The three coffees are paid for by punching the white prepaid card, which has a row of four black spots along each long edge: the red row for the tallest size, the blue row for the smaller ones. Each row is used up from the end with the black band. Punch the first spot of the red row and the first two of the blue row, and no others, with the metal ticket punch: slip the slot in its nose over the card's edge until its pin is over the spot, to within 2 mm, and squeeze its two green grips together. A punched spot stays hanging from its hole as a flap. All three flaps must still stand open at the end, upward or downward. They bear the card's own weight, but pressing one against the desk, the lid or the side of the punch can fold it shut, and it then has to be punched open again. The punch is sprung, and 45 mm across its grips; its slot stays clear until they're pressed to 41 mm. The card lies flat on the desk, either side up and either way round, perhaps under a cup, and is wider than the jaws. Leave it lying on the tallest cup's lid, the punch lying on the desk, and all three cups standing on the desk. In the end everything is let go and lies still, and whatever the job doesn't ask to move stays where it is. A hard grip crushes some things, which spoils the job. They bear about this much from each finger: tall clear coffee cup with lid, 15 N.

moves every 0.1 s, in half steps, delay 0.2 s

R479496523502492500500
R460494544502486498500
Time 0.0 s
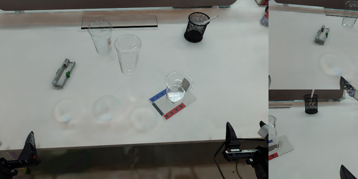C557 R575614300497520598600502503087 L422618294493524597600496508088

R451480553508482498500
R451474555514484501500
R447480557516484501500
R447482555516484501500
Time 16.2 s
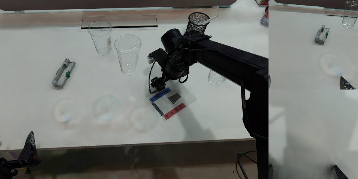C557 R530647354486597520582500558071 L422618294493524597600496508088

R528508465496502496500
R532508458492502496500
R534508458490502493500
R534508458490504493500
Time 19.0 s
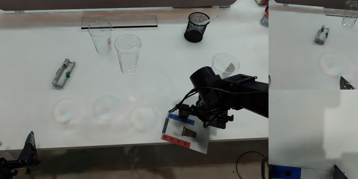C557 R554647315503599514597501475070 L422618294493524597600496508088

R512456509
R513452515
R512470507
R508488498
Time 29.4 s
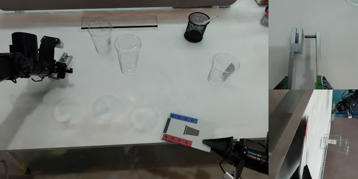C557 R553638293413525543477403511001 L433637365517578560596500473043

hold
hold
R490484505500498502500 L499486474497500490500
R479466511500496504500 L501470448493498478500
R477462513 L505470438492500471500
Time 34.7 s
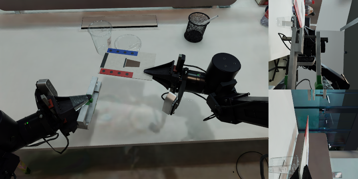C557 R508599331403500525500400501001 L478593304587501549500400502043

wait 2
L503502510
L507504520
L509502527500500498500
L507498522
L505496518500502498500
L503496510
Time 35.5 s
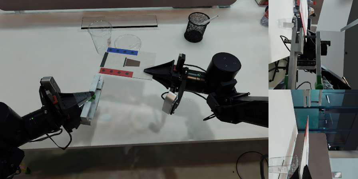C557 R508599331403500525500400501001 L479595308587501549500400503043

L504498508
L505498510
L505498514498502498500
L505498512
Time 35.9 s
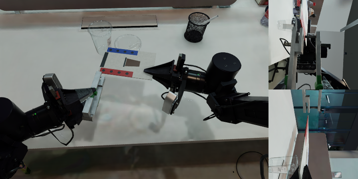C557 R508599331403500525500400501001 L480595311587501549500400503043

L504496506
L502496502
L502496500
hold
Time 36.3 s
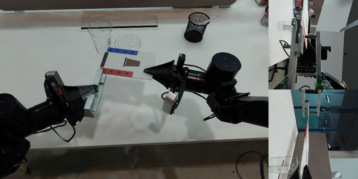C557 R508599331403500525500400501001 L480595313587501549499400504043

L502496498
L502496498
hold
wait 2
L500496498
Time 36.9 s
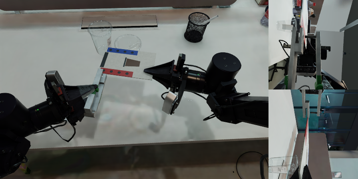C557 R508599331403500525500400501001 L480595313588501548499400504043

L500496500
L500500502
L500502504
L502502506
L502504508
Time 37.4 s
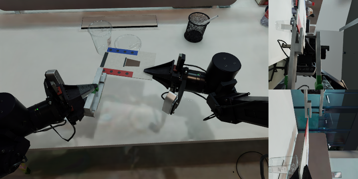C557 R508599331403500525500400501001 L480594313588500548499400503043

L500504508
L499502510
L501502514
L501504516
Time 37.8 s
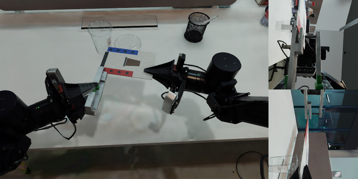C557 R508599331403500525500400501001 L481594314588500547499400503043

R498500494 L501504518
R498500494 L499502516
L499500512
R502502502 L498500508
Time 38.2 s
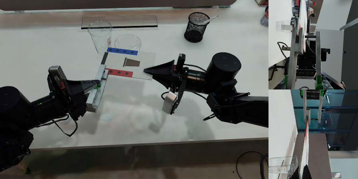C557 R508598330403500524500400501001 L481595316588501547499400504043

L498500506
L498502504
L498502504
L498502504
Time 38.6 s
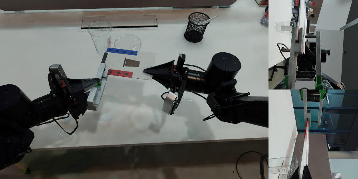C557 R508598330403500524500400501001 L482594317588501547499400504043

hold
hold
hold
hold
hold
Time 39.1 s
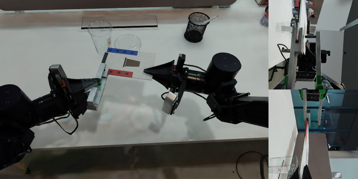C557 R508599330403500525500400501001 L481595317588501548499400504043

L498500500
L496500500
L498500500
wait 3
L500502500496502502504
L500504500492502502500
L500506500488502503490
L500506498488502503490
L500504498492500502487
L500504498496500502487
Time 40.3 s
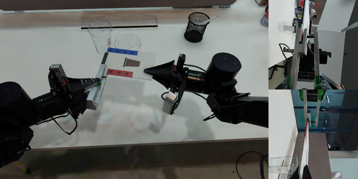C557 R508599331403500525500400501001 L481595318588504547500400509040

L500502498498500500489
L500500498500500500490
L500500498500500500490
hold
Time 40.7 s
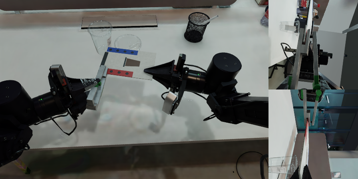C557 R508598330403500525500400500001 L481595318588505547500401511037

hold
L500500498502500500508
L500498500506500498500
L500494500512500499514
L500494500514500499500
L500500500508500498494
L500502500502502500489
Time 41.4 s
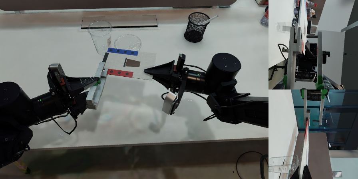C557 R508599331403500525500400501001 L481594317588502548499400506048

L500500500502502500493
hold
hold
hold
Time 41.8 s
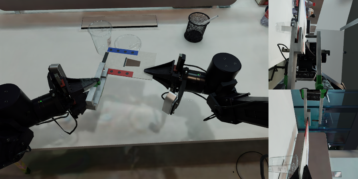C557 R508599331403500525500400501001 L481595317588501547499400504043

L498500494500500498506
L497500490
L497500484
L497498480
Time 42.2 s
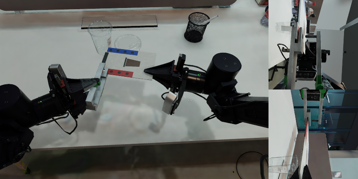C557 R508599331403500525500400501001 L481595317588501547499400503043

L495500476
L495502474
L492502458
L491502441
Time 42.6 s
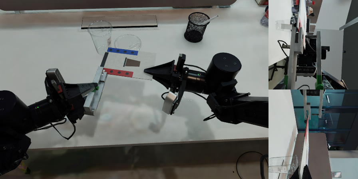C557 R508599331403500525500400501001 L480594313588500547499400503043

L490502435
L490506435
R500500502457500512500 L492508462
R500500502413500523500 L497508488
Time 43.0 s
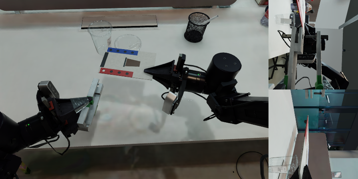C557 R508599331403500525500400501001 L478594302588499547498400501043

R500500500386500530500 L500508500
R500502500378500531500 L500506500
R500502500378500531500 L500506500
R500500500376500531500 L500506500
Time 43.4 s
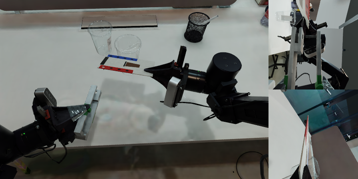C557 R508598331403500526515419557001 L478594299588499547498400502043

R500500500376500531500 L498504500
R500502500376500531500
R500500500376500531500
R502500500378500531500
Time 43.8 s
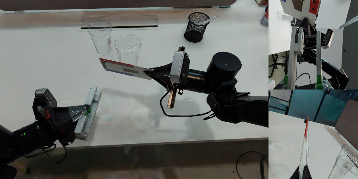C557 R508598331404500526526475593001 L478594298588500547498400503043

R502502500376500531500
R502502500376500531500
R502502500376500531500
R502502500378500531500
